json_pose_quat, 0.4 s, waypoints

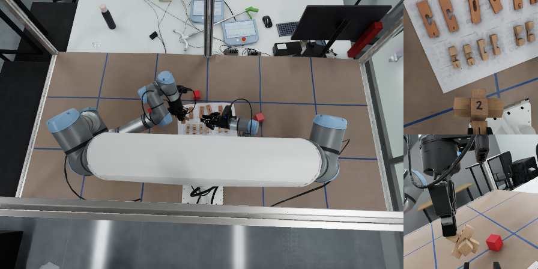R 355 10 272, 25 93 -28, 86 -35 -38, 31. L 349 143 285, -34 -19 -92, -23 -93 28, 18. Camera -181 -4 1635, 30 1 -95, 3 -100 -1
{"right": {"position": [0.355, 0.010, 0.272], "rotation": [0.454, -0.720, -0.347, -0.393], "gripper": 0.031}, "left": {"position": [0.349, 0.143, 0.285], "rotation": [0.120, 0.970, -0.138, -0.158], "gripper": 0.018}}

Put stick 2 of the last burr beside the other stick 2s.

{"right": {"position": [0.314, 0.059, 0.256], "rotation": [0.550, -0.766, -0.148, -0.300], "gripper": 0.030}, "left": {"position": [0.348, 0.143, 0.286], "gripper": 0.000}}
